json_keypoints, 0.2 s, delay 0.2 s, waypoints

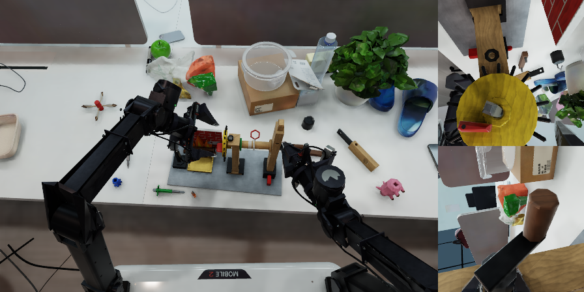R 343 -171 173, 90 37 -23, -25 2 -97, 22. L 370 23 189, 3 -73 -68, 98 -11 15, 86. Camera -20 -14 863, 48 3 -88, -2 -100 -4
{"right": {"points": [234.3, -215.1, 199.8, 347.8, -171.2, 192.9, 337.2, -170.4, 152.3]}, "left": {"points": [366.7, 110.1, 270.9, 422.3, 16.9, 197.0, 317.9, 28.2, 180.8]}}

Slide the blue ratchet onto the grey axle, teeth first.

{"right": {"points": [234.7, -215.3, 199.1, 345.1, -170.3, 182.4, 340.1, -169.9, 162.5]}, "left": {"points": [348.9, 145.4, 282.6, 412.4, 61.3, 203.9, 308.7, 75.8, 178.5]}}
